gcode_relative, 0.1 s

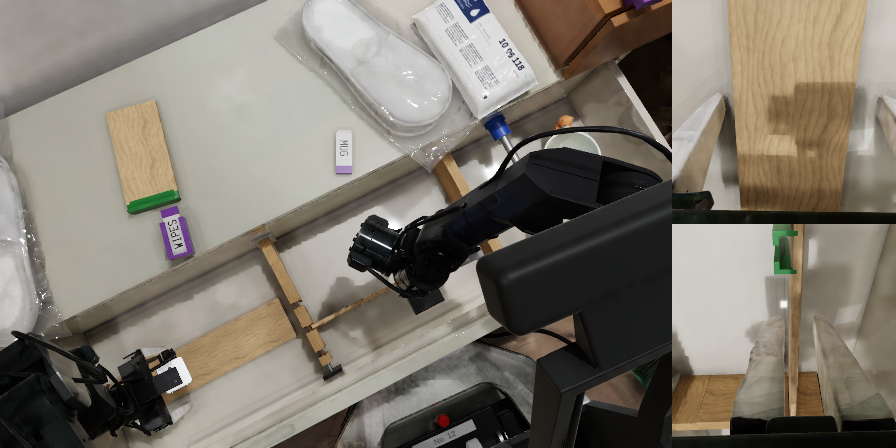R 275 -11 -87, 1 2 -100, -100 -7 -1, 19. L 278 417 -183, 3 -34 -94, -100 -8 0, 97. Camera 251 119 762, 17 -7 -98, -40 -92 0

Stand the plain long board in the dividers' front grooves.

T1 G91 G1 X0.0 Y0.0 Z0.0 A0.0 B0.0 C0.0 S20.0
T2 G91 G1 X-0.3 Y-0.4 Z-1.6 A0.0 B0.0 C0.0 S98.7
